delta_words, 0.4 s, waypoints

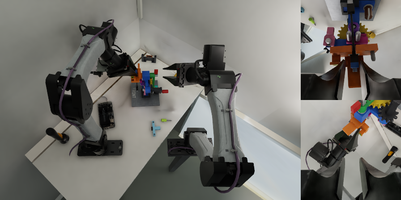R 70 557 412, -56 61 56, -1 68 -74, 26. L -67 644 478, 40 92 2, -5 0 100, 26. Camera 837, 1 88 47, 100 -1 0

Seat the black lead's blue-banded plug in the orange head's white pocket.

R right 0 L up 3 away 1 ccw 1 open 1
